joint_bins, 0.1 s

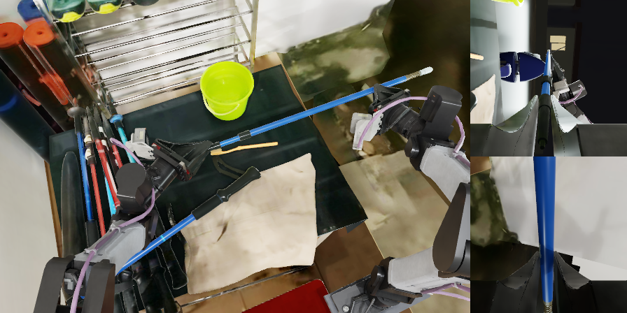R joints -36 90 47 14 -42 -106, 409 -500 158, 92 16 -35, 35 -1 94, 14. L joints -29 124 68 54 29 -91, 433 -62 156, 52 -85 -3, 4 -1 100, 13. Camera 68 17 886, 39 -16 -91, -39 -92 0

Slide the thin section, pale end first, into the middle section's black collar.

128 128 128 128 128 128 0 124 132 134 125 124 128 0
